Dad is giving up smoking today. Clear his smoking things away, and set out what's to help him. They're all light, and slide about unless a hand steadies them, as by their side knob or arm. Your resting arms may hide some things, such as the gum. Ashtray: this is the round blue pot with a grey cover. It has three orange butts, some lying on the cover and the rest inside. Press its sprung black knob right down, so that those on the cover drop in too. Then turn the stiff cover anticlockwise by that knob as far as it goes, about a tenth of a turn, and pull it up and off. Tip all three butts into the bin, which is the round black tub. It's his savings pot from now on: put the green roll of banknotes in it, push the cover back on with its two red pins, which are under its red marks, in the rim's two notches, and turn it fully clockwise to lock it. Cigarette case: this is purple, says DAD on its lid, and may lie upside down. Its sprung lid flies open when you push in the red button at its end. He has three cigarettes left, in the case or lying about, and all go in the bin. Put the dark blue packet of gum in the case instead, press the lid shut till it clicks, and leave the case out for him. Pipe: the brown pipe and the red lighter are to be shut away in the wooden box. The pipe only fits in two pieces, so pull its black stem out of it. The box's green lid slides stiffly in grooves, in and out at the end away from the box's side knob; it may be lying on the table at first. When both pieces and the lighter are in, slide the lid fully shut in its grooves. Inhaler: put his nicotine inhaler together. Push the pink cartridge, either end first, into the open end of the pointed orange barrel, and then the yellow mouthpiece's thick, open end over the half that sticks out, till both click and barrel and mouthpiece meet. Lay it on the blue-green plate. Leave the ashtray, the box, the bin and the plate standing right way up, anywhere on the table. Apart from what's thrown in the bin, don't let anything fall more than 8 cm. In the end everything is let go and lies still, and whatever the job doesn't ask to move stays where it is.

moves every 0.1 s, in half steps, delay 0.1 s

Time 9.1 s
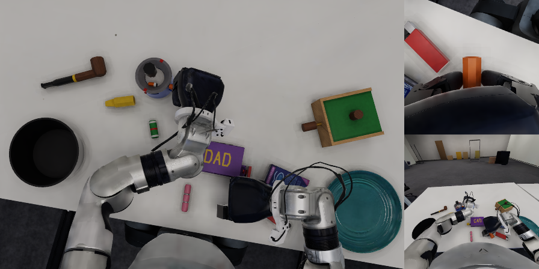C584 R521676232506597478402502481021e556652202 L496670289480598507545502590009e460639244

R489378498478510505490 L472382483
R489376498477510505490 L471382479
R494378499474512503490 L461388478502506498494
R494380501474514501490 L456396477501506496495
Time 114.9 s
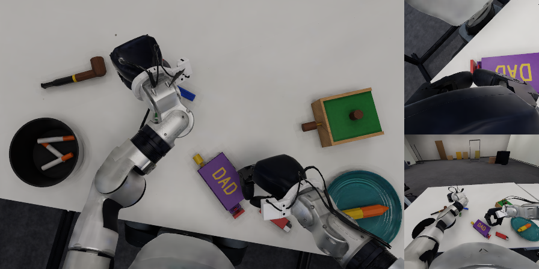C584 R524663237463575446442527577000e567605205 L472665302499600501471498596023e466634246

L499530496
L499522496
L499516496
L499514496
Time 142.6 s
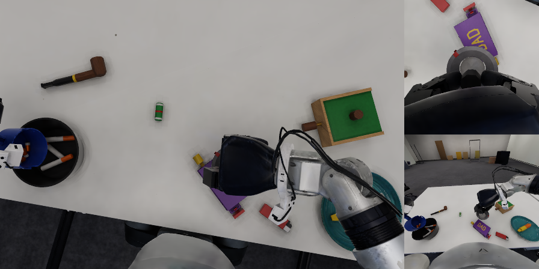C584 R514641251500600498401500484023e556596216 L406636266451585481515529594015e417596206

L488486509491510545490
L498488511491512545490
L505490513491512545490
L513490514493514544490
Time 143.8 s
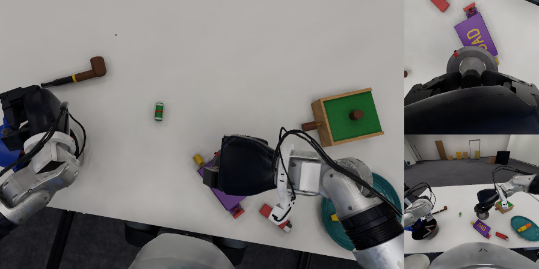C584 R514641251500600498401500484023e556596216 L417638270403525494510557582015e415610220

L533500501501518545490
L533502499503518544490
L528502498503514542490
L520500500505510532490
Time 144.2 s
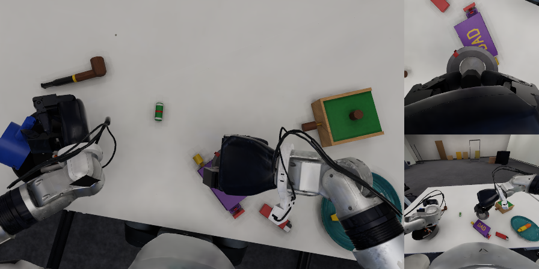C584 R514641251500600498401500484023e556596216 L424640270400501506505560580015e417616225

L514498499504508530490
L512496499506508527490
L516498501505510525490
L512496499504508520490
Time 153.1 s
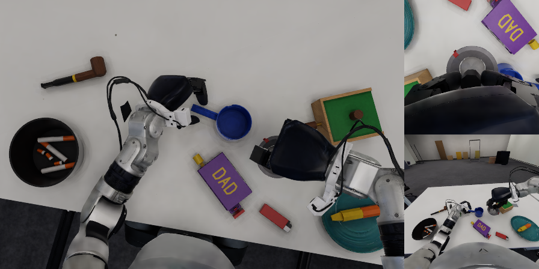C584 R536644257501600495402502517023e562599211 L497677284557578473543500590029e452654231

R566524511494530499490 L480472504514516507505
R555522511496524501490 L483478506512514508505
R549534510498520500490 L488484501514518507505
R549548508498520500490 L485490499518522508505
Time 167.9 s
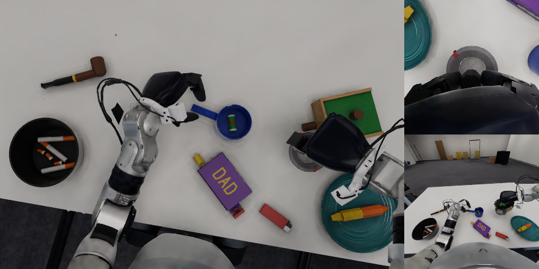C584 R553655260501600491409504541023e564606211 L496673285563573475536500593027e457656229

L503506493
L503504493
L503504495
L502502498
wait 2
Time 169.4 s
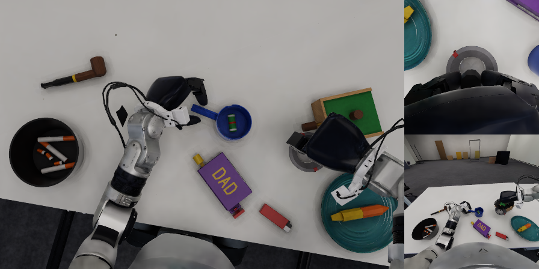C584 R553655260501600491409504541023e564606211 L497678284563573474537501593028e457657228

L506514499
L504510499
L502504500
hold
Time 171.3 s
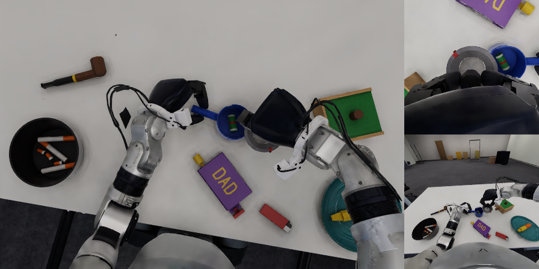C584 R528654270502600491409506541023e556603221 L498681283563573474537502593015e458657228

R465506518e489514515
R470510514e491518514
R469510517
R477506517
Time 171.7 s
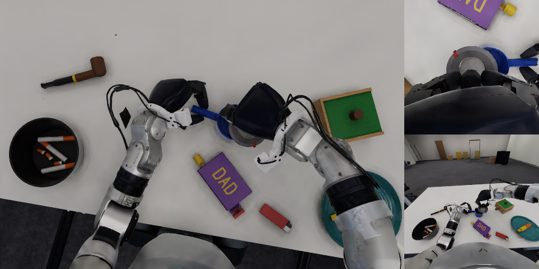C584 R522655273501599490409505542023e553605224 L498681283563573474537502593015e458657228

R482508514
R484506512
R486506509
R484504510
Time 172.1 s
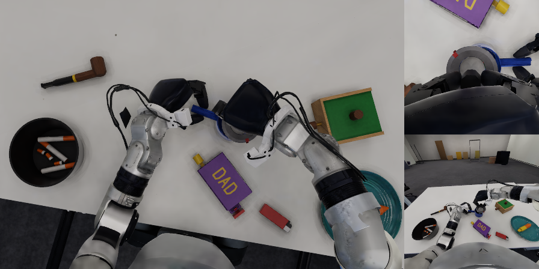C584 R519657275502600491409505541023e551607226 L498681283563573474537502593015e458657228

R484504510
R487502507
R493502506
R496500503
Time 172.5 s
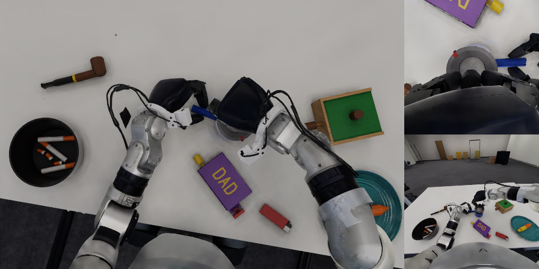C584 R516658276502600491409505541023e550607227 L498681283563573474537502593015e458657228

hold
hold
hold
hold
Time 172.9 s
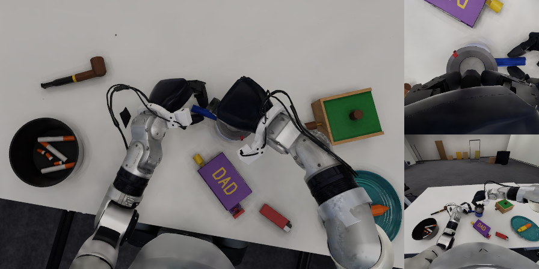C584 R516658276501600491409505542023e549607227 L498681283563573474537502593015e458657228

hold
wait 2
R502512500500498502490
R504522501499496504490
R504528501
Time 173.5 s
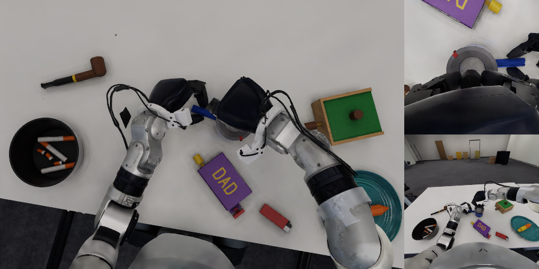C584 R516659276500600490409504542023e550608227 L498681283563573474537502593015e458657228

R505528503
R502530500500500498490
R502530500500504498490
R502522498
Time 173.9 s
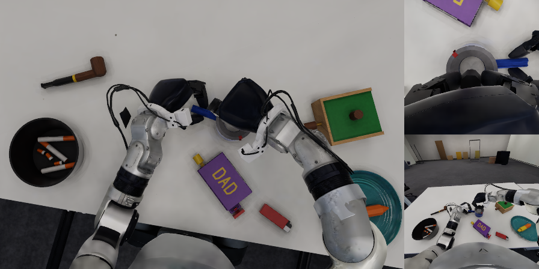C584 R516663276498600491410502543023e549611228 L498681283563573474537502593015e458657228

R501518496499510496490
R501518496499518496490
R501516496497532496490
R501508496498538498490
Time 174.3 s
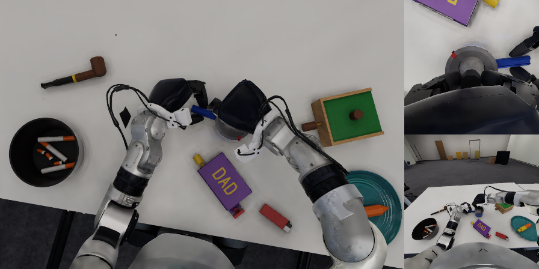C584 R516665277498600492413502550023e550612228 L498681283563573474536502593015e458657228

R501504496498542498490
R501502496498544498490
R502502498498544498490
R502500498498544498490
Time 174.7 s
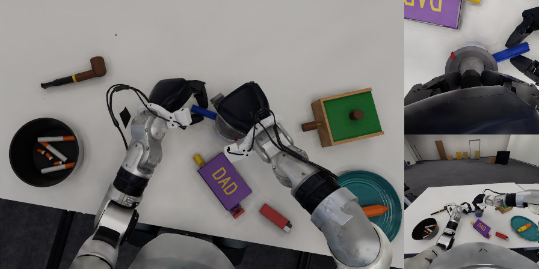C584 R516665277495600493428502570023e550610227 L498681283563573474536502593015e458657228

R501500496498542498490
R501500496498542498490e491510508
R499500496498542498490e489512508
R500498498500544498490
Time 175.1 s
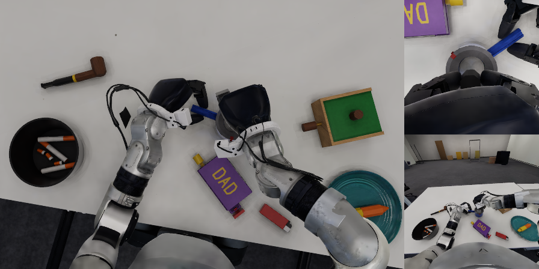C584 R516664277493600493449502586023e549610228 L498681283563573474537502593015e458657228

R500498498499542496490
R500496498500542498490
R500496498500526498490
R500496500502512500490
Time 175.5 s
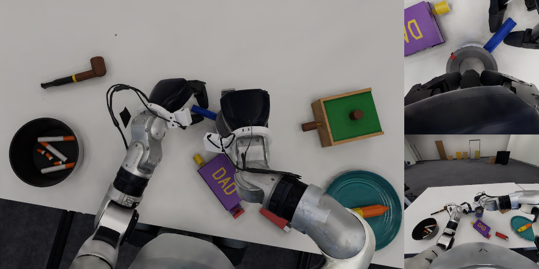C584 R516664276493600493472505596023e546612230 L498681283563573474537501593015e458657228

hold
R501498504
R501498504
R501498504
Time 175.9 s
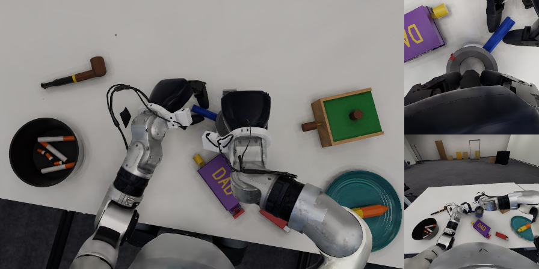C584 R516663276492599493476505597023e545612231 L499681283563573474537501593015e458657228

R501498504
hold
hold
hold
hold
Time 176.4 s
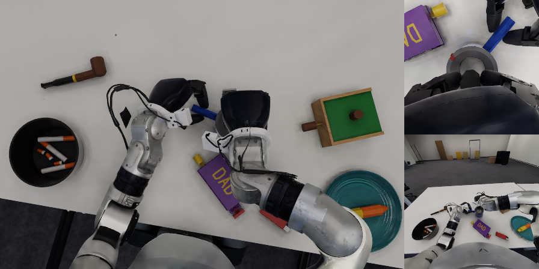C584 R516663276493600494475504597023e545612231 L498681283563573474536501593015e458657228

hold
R500498500500500500524
R500498500500500500524
R500498500500500500520
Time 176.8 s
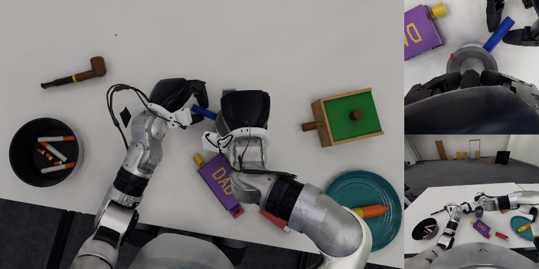C584 R516663276493600494475504597026e545612231 L498681283563573474536501593015e458657228

R500500500498500500513
R506470501500500500509
R515442501500500500507
R514452497498500500506
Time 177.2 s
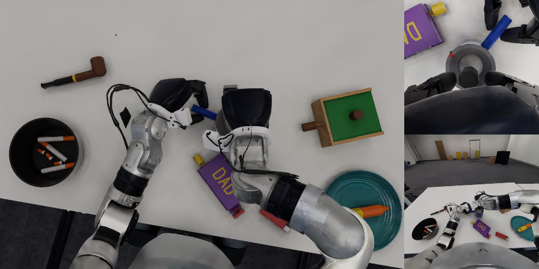C584 R517660277493600496476502597036e545610230 L498681283563573474537501593015e458657228

R521460494496500501505
R536458495496500501505
R542454497500502500505
R551468498500500500505 L481498508500490500490
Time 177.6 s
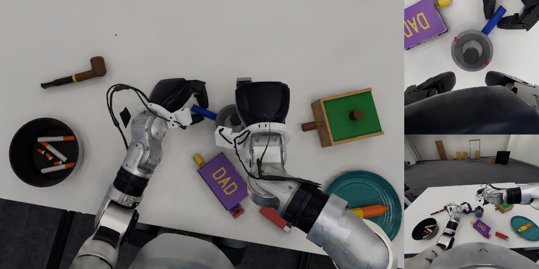C584 R523650277493600497477502597037e549603226 L498681283563573474537501593015e458657228

R561476497500498498500 L461494516500478500490
R569478500502500498500 L450492523500470500490
R572490501 L448494525502468500490
R578498502504500497500 L448496527502468500490
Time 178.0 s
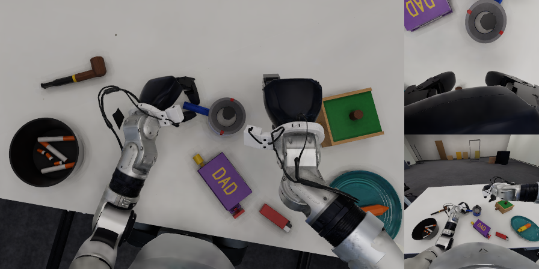C584 R533645277494600498477500597037e555600220 L493680286566573481526502596015e456657227

R582500503 L445498528500468502490
R555504501 L461498520500478502490
R553506501500500498500 L461500518500476502490
R564506501502500500500 L457500521502474502490
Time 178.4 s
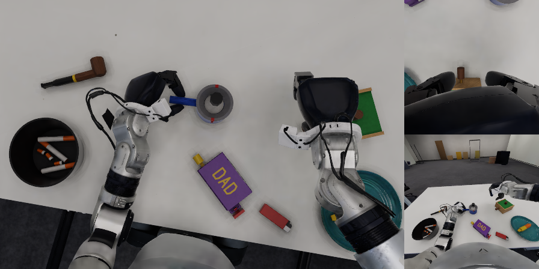C584 R546644278495600501477498597038e560601215 L486679289568572491512502599015e455657227

R584506503e526526476 L446500526500468502490
R558504502e518520486 L459502517500478502490
R554504505504500499500 L457502517500476502490
R560504506 L452500522500472502490
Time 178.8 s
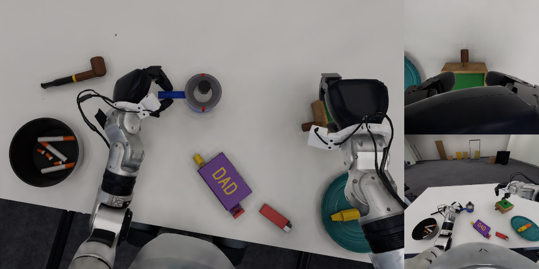C584 R557645278496600502478497597038e564604212 L479679292569572501498501600015e455657227

R575510505506502499500 L444502526498468502490
R572524503 L442502526499466504490
R568540502504500499500 L442502526501466504490
R560544502 L446502524501468504490
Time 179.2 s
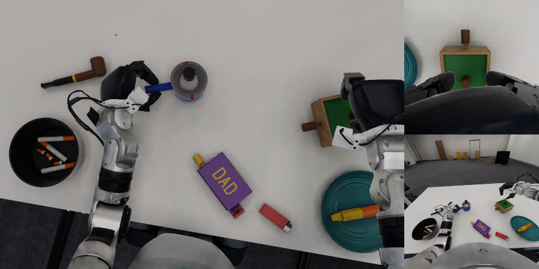C584 R569648279497600504478495597038e565608211 L471679296568572512481502598015e455657228

R542542504504500501500 L455502520500474502490
R529536504 L464502516500482502490
R521534502 L472502512501486504490
R517526503 L478502511500488502490
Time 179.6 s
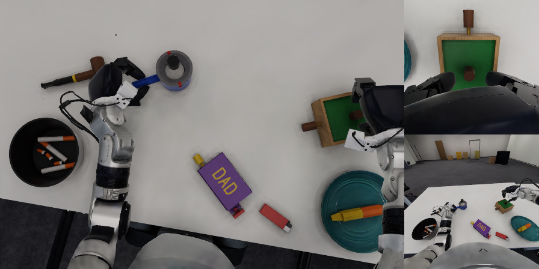C584 R576656279498600506478494597038e565613213 L465680299566572521468501595015e455656229

R515522501 L483502508500490502490
R511518502 L487502507500492502490
R511516502 L489500506500494502490
R509514502 L489500506500494502490
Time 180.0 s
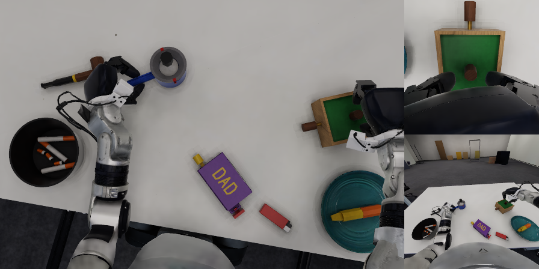C584 R579660279498600506477494597038e564617215 L462680300564573524463501593015e455655230

R509514502 L489500506500494502490
R508514500502502502500 L487500507500494502490
R506510501 L491498504
R504504499 L493498504
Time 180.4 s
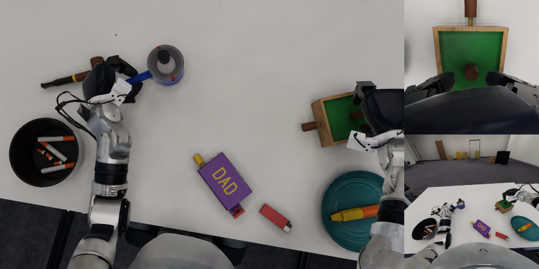C584 R580662279498600506477493597038e563619216 L461681301564573526461501592015e455655230

L496498503
L496498503
L496498503
L496498503
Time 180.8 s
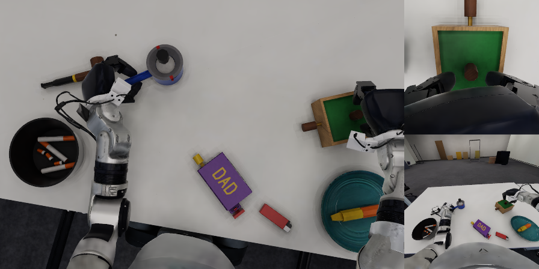C584 R580663279498600507477493597038e563619216 L461681301563573526460501592015e455655230

hold
hold
hold
hold
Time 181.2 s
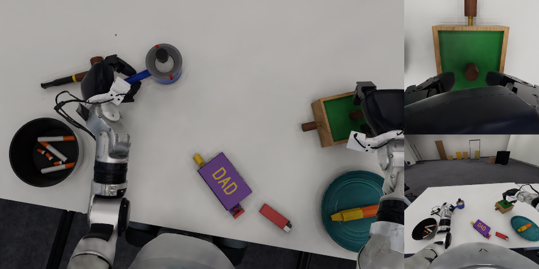C584 R580663279498600507477493597038e563619216 L460680301563573527460501592015e455655231

hold
hold
R500512502500500500496
R500520502
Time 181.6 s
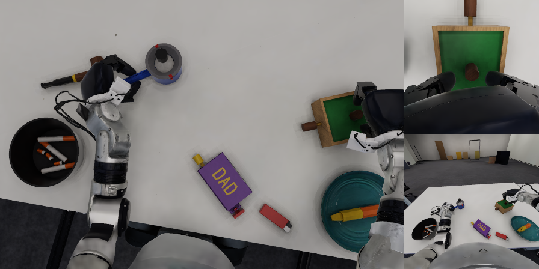C584 R580663279497600507478493597038e563620216 L460680301563573527460501592015e455655231

R498522502502500502500
R495518503
R495510503
R495508505
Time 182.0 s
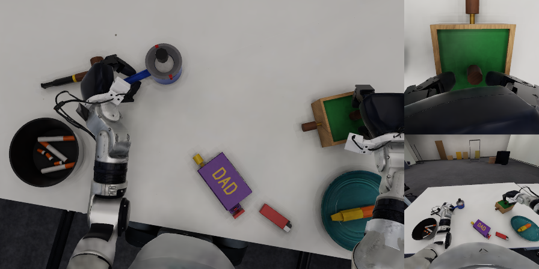C584 R581667279497600507479493597038e562622217 L460680301563573527460501592015e455655231

R495510505
R493516506
R495514505
R495506503
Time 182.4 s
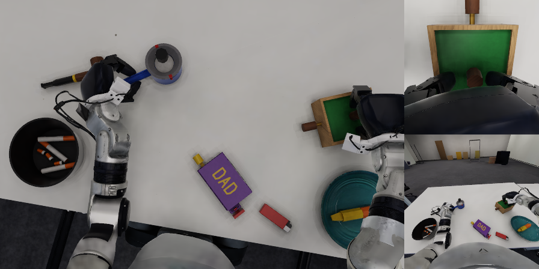C584 R581669279497600507479492597038e562624218 L460680301563573527460501592015e455655231

R496500503
R494502501
R495500503
R495500503
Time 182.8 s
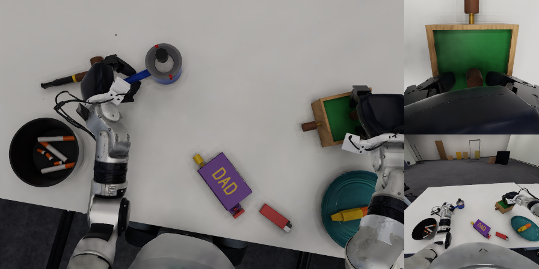C584 R581670279497600508479492597038e561625218 L460680301563573527460501592015e455655231

R494502501
R496502501
hold
hold
hold
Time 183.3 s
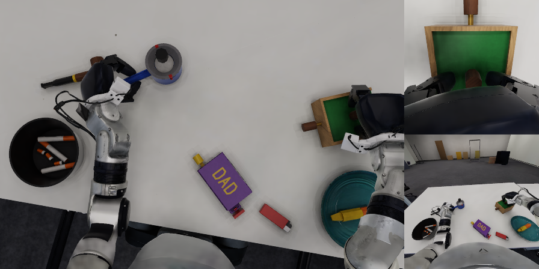C584 R581670279497600508478492597038e561625218 L460680301563573527460501592015e455655231

R498500500498500500463 L500500500500500500527
R498500500498500500463 L500500500500500500527
R500500500500502500475 L500500500500500500521
R502498500500502500486 L502500498498500500514
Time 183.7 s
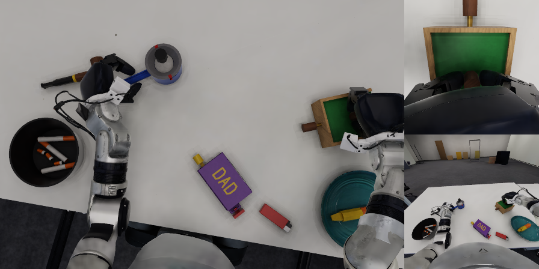C584 R580670279497600507478493597018e561625218 L460680301563573527460501592024e455655231

R502498500500500500486 L502500498498500498510
R502498500500500500486 L502500498500500500508
L502500500500500500507
L502500500500500500506
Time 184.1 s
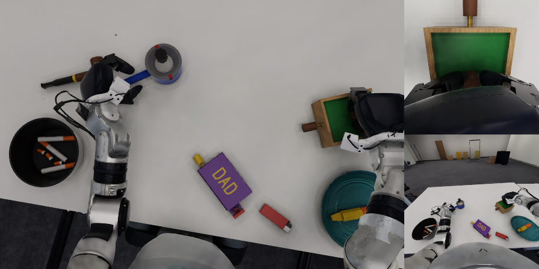C584 R580670279497600507478493597018e561625218 L460680301563573527459501591031e455655231

L500502500500500500505
L500502500500500500505
L500502500500500500505
R476496501500504500490 L496472493500502500505
R451492502500508500490 L495442485502504500505
R453494502500508498490 L493446485502502502505
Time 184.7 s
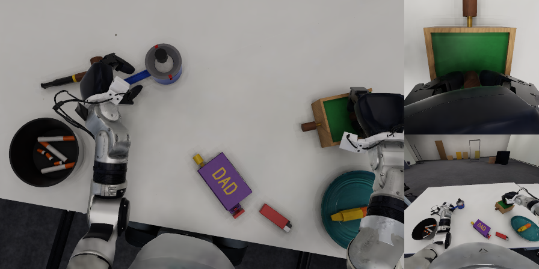C584 R579669279497600507481493598018e562623217 L460678301563573526460501592031e454655231

R440500505500506500490 L501446475504504501505
R434498506502510500490 L511444465504508501505
R434494506504510499490 L513440463508508500505
R427496505502512498490 L523448456510512500505
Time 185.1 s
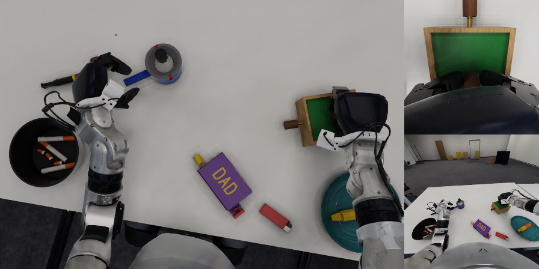C584 R569669279497600506486494599018e563618216 L461667297564572526464498593031e452656229

R422494508504512497490 L534460446512516499505
R420492511504510499490 L534466446515518501505
R420492509504510499490 L542476448516520501505
R418490509504512499490 L550488449518524500505
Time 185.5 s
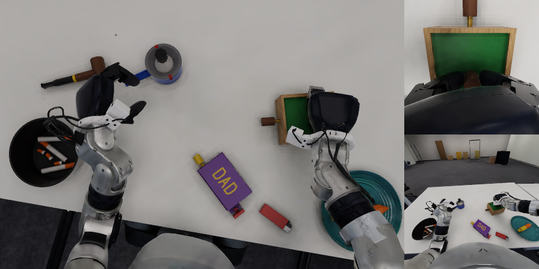C584 R557670279498600505494494600018e561617219 L467660288567570525474491596032e450658224

R420490509504510499490 L549494453516524501505
R420490509504510499490 L555494468521526502505
R420490509506512499490e458524533 L561498479520526500505
R424490510506510501490e458526531 L560502485518526498505
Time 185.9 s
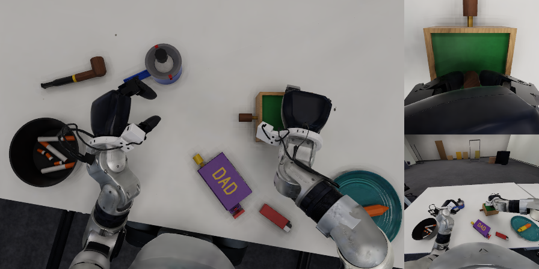C584 R543670280499600505502495600018e555619225 L476659281570568523488480597032e451661218

R424490510506510501490 L562518495516526499505
R426492507506510499490 L560530506515524501505
R434492508506510499490 L555536507510522500505
R457494507504508499490 L540538506508516498505
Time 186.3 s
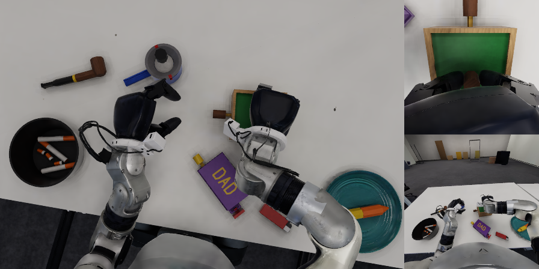C584 R530670280499600505508495600018e546623230 L487661281572566520502469595032e454662216

R471496506504506499490 L528538506505512497505
R475498505 L524538505504510497505
R477498505 L519534502502508498505
R479498506504500501490 L515528501500504498505
